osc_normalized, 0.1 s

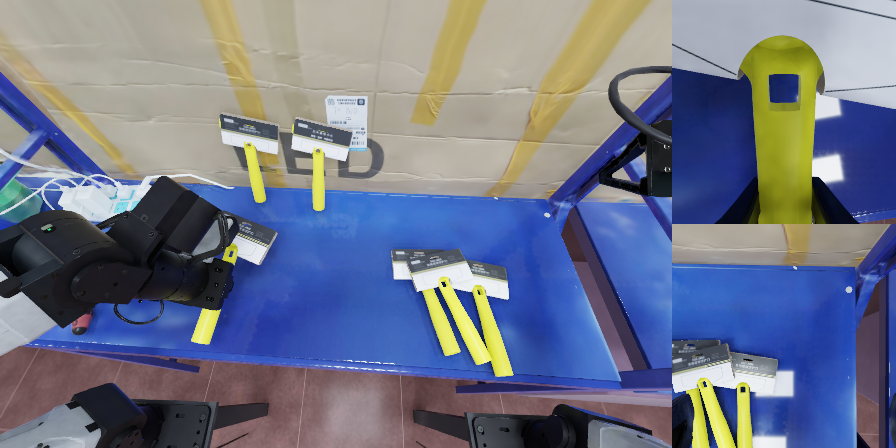R 278 -348 306, 49 1 -87, 1 -100 0, 98. L 207 201 107, 27 -7 -96, -18 -98 2, 24. Camera 55 1 550, 52 3 -85, 3 -100 -1

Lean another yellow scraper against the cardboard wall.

[0.000, 0.000, 0.000, 0.000, 0.000, 0.000, -1.00, 0.037, 0.033, 0.021, -0.006, -0.100, 0.005, 0.58]
